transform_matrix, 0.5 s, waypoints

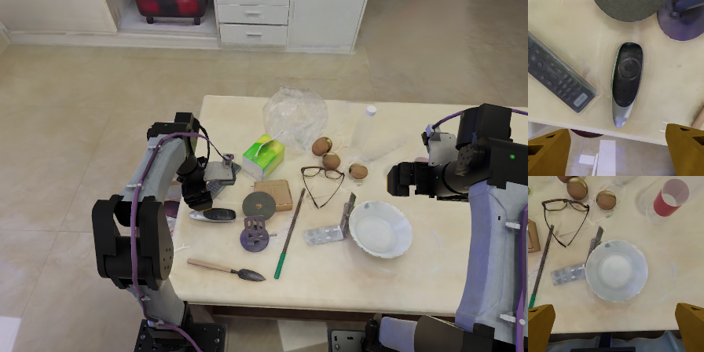R 273 -278 299, 45 -1 -89, -2 -100 0, 93. L 337 205 130, 8 -17 -98, -97 -24 -3, 69. Camera -88 39 827, 57 1 -82, 4 -100 1
right matrix: 0.893 -0.022 0.449 0.273 -0.021 -1.000 -0.009 -0.278 0.449 -0.002 -0.894 0.299; gripper: 0.093
left matrix: 0.230 -0.970 0.077 0.337 -0.955 -0.240 -0.174 0.205 0.187 -0.033 -0.982 0.130; gripper: 0.069

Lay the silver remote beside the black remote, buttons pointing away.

left matrix: 0.088 -0.996 0.003 0.335 -0.984 -0.088 -0.155 0.199 0.154 0.011 -0.988 0.098; gripper: 0.070
